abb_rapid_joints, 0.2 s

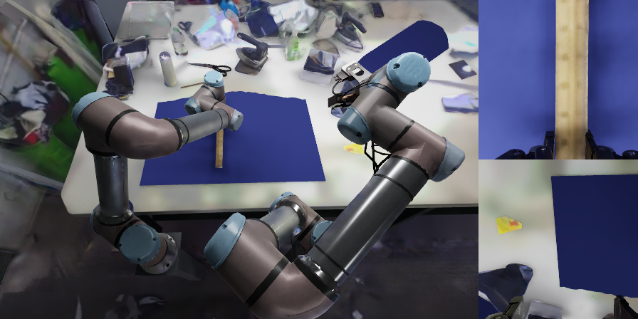R joints 44 -127 110 -94 -71 -40, 369 -369 437, 49 -3 -87, 2 100 -2, 87. L joints 56 -62 98 -126 -90 -33, 583 70 53, 0 0 -100, 1 100 0, 31. Camera -160 -29 1057, 48 1 -88, -1 -100 -2
T_ROB_R: MoveAbsJ [44.4,-127.4,110.0,-94.5,-71.2,-40.4], vmax, fine, tool0;
T_ROB_R: g_MoveTo 87.4;
T_ROB_L: MoveAbsJ [55.9,-61.9,98.3,-126.0,-90.1,-32.9], vmax, fine, tool0;
T_ROB_L: g_MoveTo 30.9;

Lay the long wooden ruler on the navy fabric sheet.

T_ROB_L: MoveAbsJ [50.6,-61.0,97.1,-125.5,-90.2,-38.8], vmax, fine, tool0;
T_ROB_L: g_MoveTo 0.0;
